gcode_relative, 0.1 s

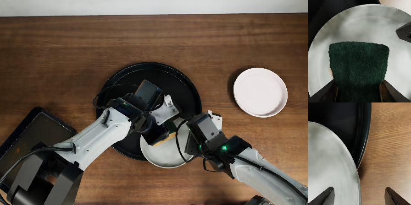R 226 -118 54, 35 9 -93, -20 -96 -17, 53. L 257 -5 76, 2 -46 -89, -83 -51 24, 44. Camera 24 27 901, 37 -1 -93, -2 -100 1

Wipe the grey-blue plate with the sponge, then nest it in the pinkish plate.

T1 G91 G1 X0.6 Y-0.2 Z-1.1 A0.2 B0.2 C0.2 S50.2
T2 G91 G1 X0.0 Y0.0 Z0.0 A0.0 B0.0 C0.0 S41.8
